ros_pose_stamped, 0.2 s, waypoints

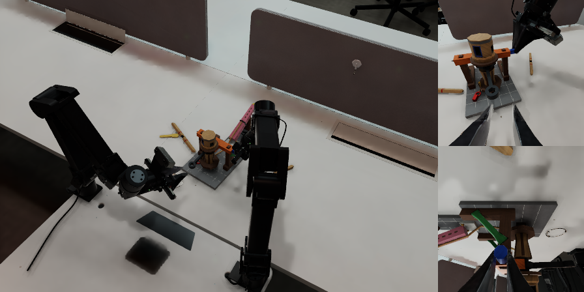R 309 -83 115, 8 48 -87, -99 11 -3, 13. L 143 24 124, 87 -42 -25, -44 -90 0, 26. Camera -491 -472 1125, 58 33 -74, 50 -86 0
right_pose: {position: {x: 0.3086, y: -0.0826, z: 0.1154}, orientation: {x: -0.648, y: 0.719, z: 0.154, w: 0.197}}
right_gripper: {position: 0.0134}
left_pose: {position: {x: 0.1427, y: 0.0239, z: 0.1239}, orientation: {x: 0.771, y: -0.179, z: 0.595, w: 0.137}}
left_gripper: {position: 0.0258}

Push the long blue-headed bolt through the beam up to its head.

right_pose: {position: {x: 0.3089, y: -0.0822, z: 0.1164}, orientation: {x: -0.646, y: 0.719, z: 0.159, w: 0.200}}
right_gripper: {position: 0.0260}
left_pose: {position: {x: 0.1441, y: 0.0271, z: 0.1247}, orientation: {x: 0.797, y: -0.132, z: 0.574, w: 0.135}}
left_gripper: {position: 0.0337}
